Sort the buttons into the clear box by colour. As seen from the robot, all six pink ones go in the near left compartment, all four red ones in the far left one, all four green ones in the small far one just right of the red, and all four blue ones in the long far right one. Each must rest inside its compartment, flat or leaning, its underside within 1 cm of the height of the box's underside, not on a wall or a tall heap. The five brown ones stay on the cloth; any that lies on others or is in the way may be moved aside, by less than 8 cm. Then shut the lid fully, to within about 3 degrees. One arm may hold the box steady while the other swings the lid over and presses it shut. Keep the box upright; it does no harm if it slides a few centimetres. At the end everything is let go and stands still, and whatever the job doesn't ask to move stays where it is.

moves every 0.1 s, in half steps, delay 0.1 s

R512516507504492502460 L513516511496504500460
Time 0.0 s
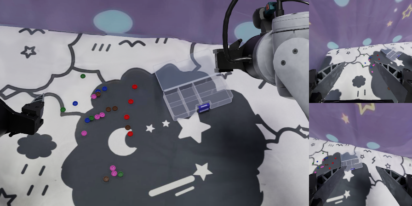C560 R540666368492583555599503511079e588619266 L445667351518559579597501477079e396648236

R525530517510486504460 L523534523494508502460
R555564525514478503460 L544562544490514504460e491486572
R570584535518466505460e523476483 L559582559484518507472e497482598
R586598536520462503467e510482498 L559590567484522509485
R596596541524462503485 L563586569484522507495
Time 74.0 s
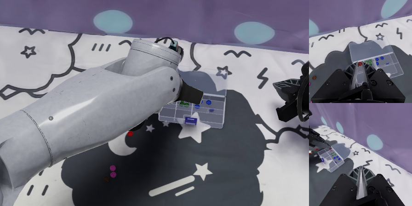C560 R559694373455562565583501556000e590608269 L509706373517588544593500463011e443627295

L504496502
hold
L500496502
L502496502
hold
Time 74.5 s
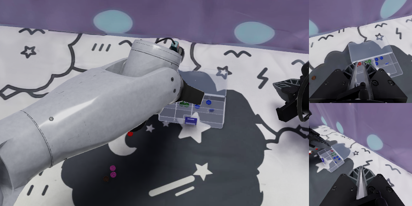C560 R559694373455562565583501556000e590608269 L510706373517588544593500463013e442627295

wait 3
L482486491500500500506
L465472484500500500506
L430488469
L408508458
L406528458
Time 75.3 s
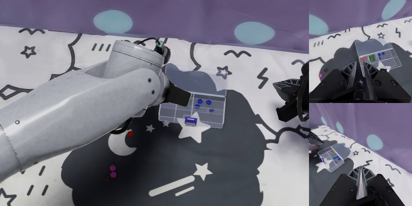C560 R559694373455562565583501556000e590608269 L500702369517588544593500463018e431629294

L422534464
L451528472
L467524480
L486512491
L494506494
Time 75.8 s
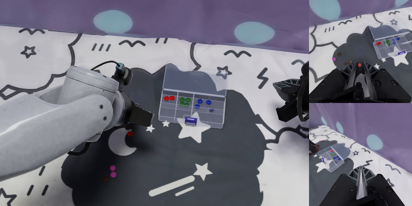C560 R559694373455562565583501556000e590608269 L486707363517588544593500464018e416631288

L500502496
L500504496
L498504496
L498504498
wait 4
L500510498
L498520494
L500522494
L500518498
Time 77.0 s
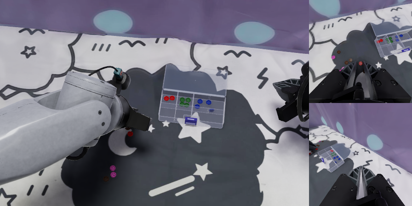C560 R559694373455562565583501556000e590608269 L485710362517588544593500463018e415632288

L502508500500500500488
L500504498498500500488
L498504498498500500495
L496504498
L496504498
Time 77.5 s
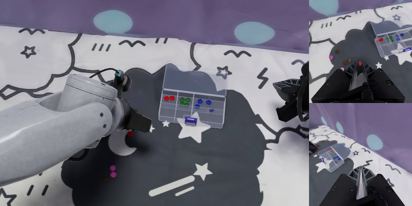C560 R559694373455562565583501556000e590608269 L486711362518588544593500463010e416632288

L496504498
L498504498
L498504498
L496504498
L496504498
L498492498
L498478498
L516460507
L537444518
L573454527
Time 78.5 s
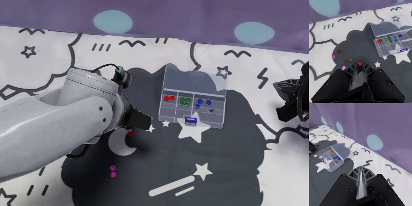C560 R559694373455562565583501556000e590608269 L487707362516589543593500463010e417631289

L596470535
L594488530
L579496526
L551508518
L533508512
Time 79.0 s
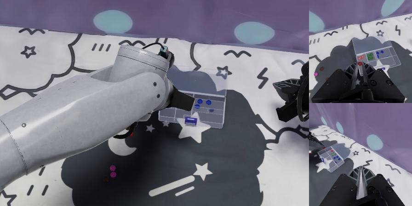C560 R559694373455562565583501556000e590608269 L506703369517589543593500463010e435629294

L514510507
L508508504
L502504502502500500505
L502500500502500500505
Le500492506
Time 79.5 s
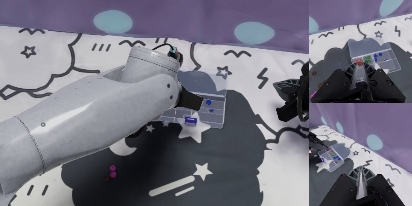C560 R559694373455562565583501556000e590608269 L509706370517588544593500463012e440628294

Le500490506
L498498502
hold
hold
hold
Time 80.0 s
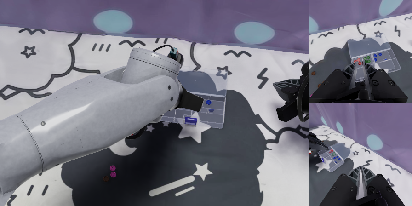C560 R559694373455562565583501556000e590608269 L509706370517588544593500463013e438628294

L483484489500500500506
L467468476500500500506
L440484453
L421506434
L419528434
L431532445
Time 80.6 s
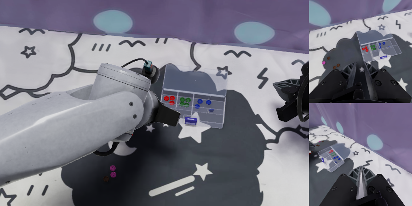C560 R559694373455562565583501556000e590608269 L496703360517588544593500463018e422630291

L454526462
L473522473
L491510486
L498506494
hold
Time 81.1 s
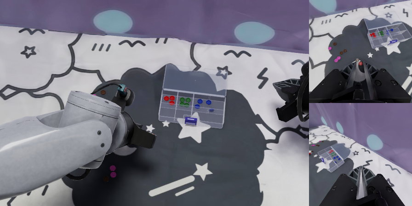C560 R559694373455562565583501556000e590608269 L487708353517588544593500463018e412632286

hold
L502512496
L502522496
L500524494
L500518496
L502510498498500500488
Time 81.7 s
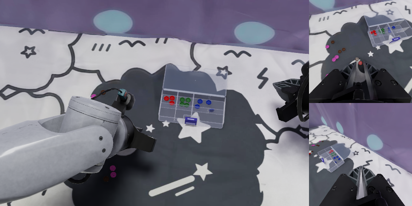C560 R559694373455562565583501556000e590608269 L487711353517588544593500463018e412633285

L502506498498500500488
L498504498498500502494
L496504498
L498504498
L498504498
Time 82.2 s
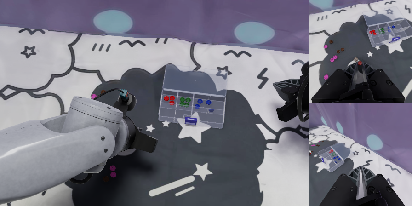C560 R559694373455562565583501556000e590608269 L488711353517588544593500463010e413633286

L498504498
L498504498
L498504498
L496504498
L496492498
L498478498
L515460515
L532444533
L557454555
L574472573
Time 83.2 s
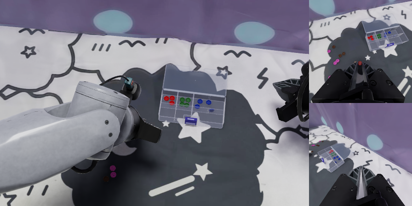C560 R559694373455562565583501556000e590608269 L491705356516589543593501463010e416631288

L571486567
L561494557
L540506538
L527510523
L513510511
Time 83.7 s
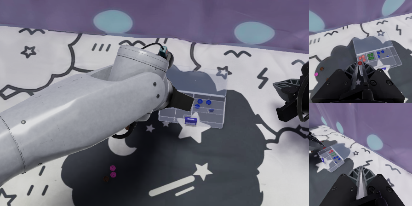C560 R559694373455562565583501556000e590608269 L505704369517589543593500463010e434628295

L506508504
L502504502502500500505
L502500500502500500505
hold
hold
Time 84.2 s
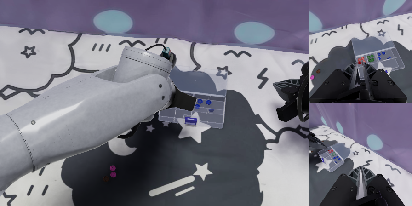C560 R559694373455562565583501556000e590608269 L506706370517588544593501464013e436628295

hold
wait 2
L476484495500504500506
L451470490500510500506
L405484486500516498500
L377502480500522498500
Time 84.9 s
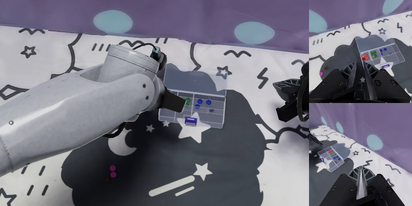C560 R559694373455562565583501556000e590608269 L499703368520588543591500458018e428627294

L371524480500518502500
L393530481500516502500
L431524485500510500500
L453518490500506502500
L484506495
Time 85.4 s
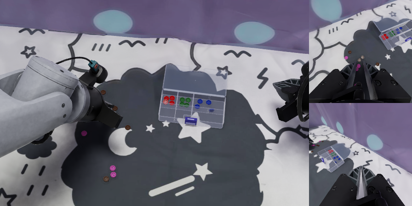C560 R559694373455562565583501556000e590608269 L474708364525588540584501446018e405623289

L496502498
hold
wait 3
L504508500
L504516500498500498500
L500520498
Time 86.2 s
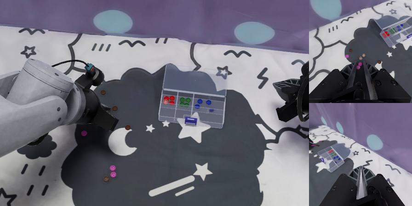C560 R559694373455562565583501556000e590608269 L474709364526588540583500444018e404623289

L498518500
L500512498500500500488
L500506498500500500488
L500504496500500500495
L500504496
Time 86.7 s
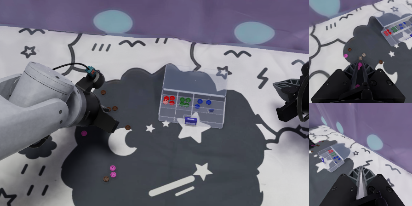C560 R559694373455562565583501556000e590608269 L474711364526588540583500445010e405624289

L498504496
L496504498
L498504498
L498502498
L498502498
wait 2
L498490498
L498476498
L526462505500496500500
L553452514502494498500
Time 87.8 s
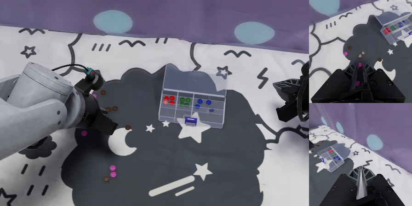C560 R559694373455562565583501556000e590608269 L473710363525589539584500445010e406624289

L605454511502494496500
L631460514502490498500
L633476510502492496500
L611492509500494498500
L570504509500494498500
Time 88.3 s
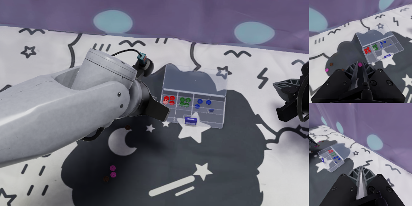C560 R559694373455562565583501556000e590608269 L497703365522589541588501452010e422626294

L548506506
L518508505
L510506502e510490508
L504502504500498500504e506488508
L502496506
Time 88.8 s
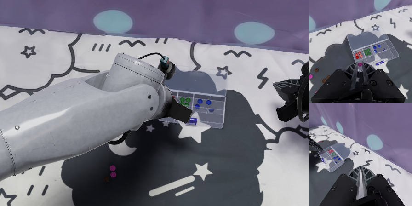C560 R559694373455562565583501556000e590608269 L505706365522589541589500454010e431627295

L504494506
L502494504
L502494504
L502494504
L502496502
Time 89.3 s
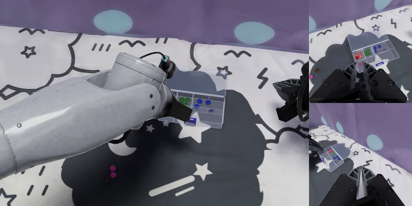C560 R559694373455562565583501556000e590608269 L505706366521589541589500454013e431626295

L502496502
hold
hold
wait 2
L474486497500498500506
L448472494500496500506
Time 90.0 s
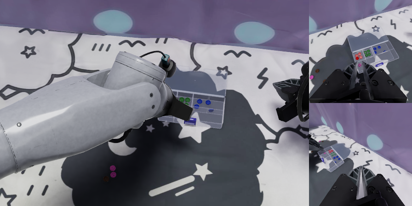C560 R559694373455562565583501556000e590608269 L505705366521588542589500454014e429626295

L400488493500492500500
L367508486500490500500
L365528486500488502500
L389532487500490500500
L429528487
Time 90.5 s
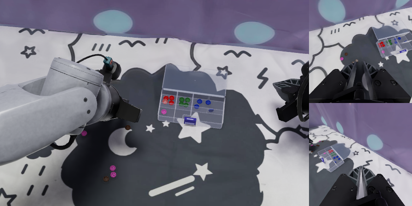C560 R559694373455562565583501556000e590608269 L479705364518588544592500461018e410625290

L452522492498496502500
L482512495
L494506496
L498504496
L498504498
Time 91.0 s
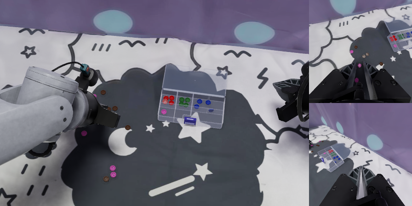C560 R559694373455562565583501556000e590608269 L471708363517588544593500464018e404625287

L500502498
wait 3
L496512494
L492522490
L494522492
L496516498
L500508500502500498489
L500506498500500500489
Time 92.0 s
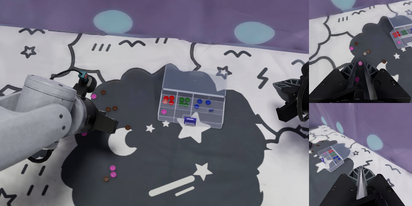C560 R559694373455562565583501556000e590608269 L470711362517588544593500464015e404626286

L498506496498500500494
L498504496
L498504496
L496504496
L496504496
L498504496
L498504496
L498504496
L498492496
L498478496
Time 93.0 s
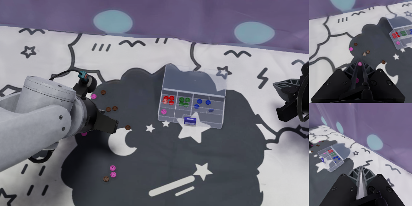C560 R559694373455562565583501556000e590608269 L471711362518588544593500463010e404626286

L518464505
L541454512
L583456514
L609462517
L621476516
